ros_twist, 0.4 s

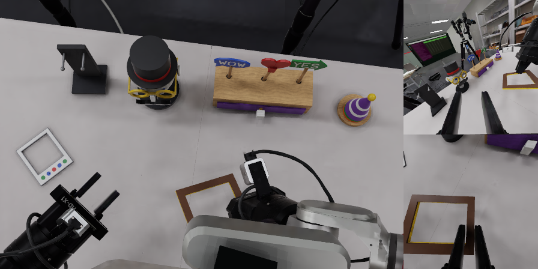R 208 -67 81, 27 39 -88, 42 -87 -25, 14. L 193 200 187, 82 -57 -8, -56 -77 -30, 33. Camera 129 11 934, 24 3 -97, 13 -99 0

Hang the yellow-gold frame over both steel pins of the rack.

right_twist: {linear: {x: -0.007, y: 0.226, z: 0.092}, angular: {x: 0.38, y: 1.05, z: -0.91}}
right_gripper: {position: 0.000}
left_twist: {linear: {x: -0.033, y: 0.043, z: 0.023}, angular: {x: 0.15, y: -0.87, z: -0.01}}
left_gripper: {position: 0.034}
